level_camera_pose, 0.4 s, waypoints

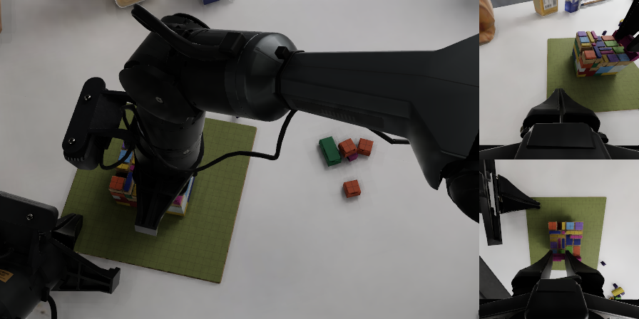R -91 619 250, -13 99 1, 22 2 97, 22. L -201 674 216, 22 68 70, 96 0 -29, 0. Camera 688, -2 92 40, 100 2 0
R477655313487599501522502597022 L450669304522568570596500471000

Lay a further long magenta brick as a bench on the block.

R477655312486599500522503598012 L449670303521570568596500471000
